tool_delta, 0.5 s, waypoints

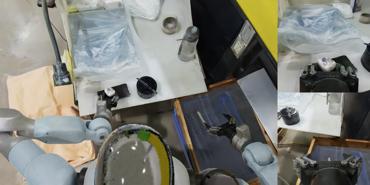R 339 1132 275, -29 71 64, 91 0 41, 99. L -157 1173 422, 3 63 78, 100 0 -4, 55. Camera 1215, -1 94 34, 100 1 0

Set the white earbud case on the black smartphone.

R500500500500500500501 L482516510495500503494
